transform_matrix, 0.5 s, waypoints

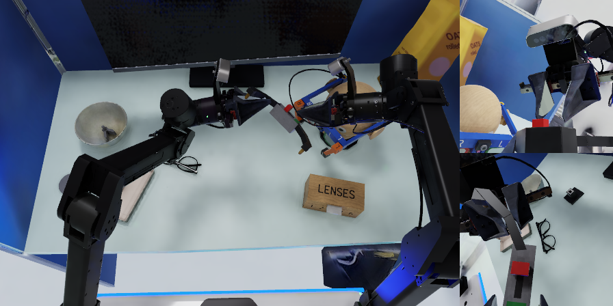R 396 -170 281, 23 88 -41, 63 -45 -63, 31. L 428 -90 277, 5 -98 21, -88 6 47, 10. Camera -4 -5 864, 46 -1 -89, -2 -100 0
right matrix: 0.742 0.631 0.226 0.396 0.115 -0.452 0.884 -0.170 0.661 -0.630 -0.408 0.281; gripper: 0.031
left matrix: 0.471 -0.881 0.049 0.428 0.207 0.057 -0.977 -0.090 0.857 0.471 0.210 0.277; gripper: 0.010

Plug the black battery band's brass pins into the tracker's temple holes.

right matrix: 0.763 0.569 0.307 0.394 0.048 -0.523 0.851 -0.154 0.645 -0.635 -0.426 0.271; gripper: 0.030
left matrix: 0.471 -0.881 0.045 0.427 0.207 0.060 -0.976 -0.091 0.858 0.469 0.211 0.276; gripper: 0.000
